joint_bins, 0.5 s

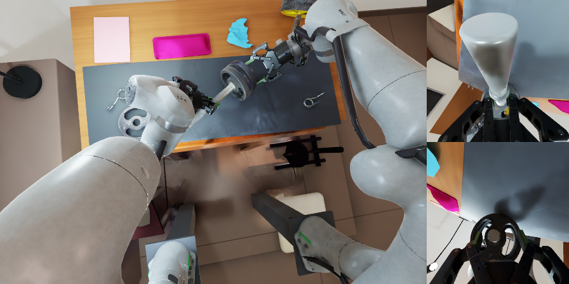R joints 6 60 -10 -64 57 100 25, 711 -120 66, -17 73 -66, -77 -52 -37, 83. L joints 5 32 -20 -114 -57 144 -93, 601 57 73, 7 -66 -75, 77 51 -37, 28. Camera 396 136 737, 7 -8 -99, -14 -99 7

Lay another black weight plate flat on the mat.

129 130 124 131 131 125 128 243 128 128 128 128 128 128 128 1
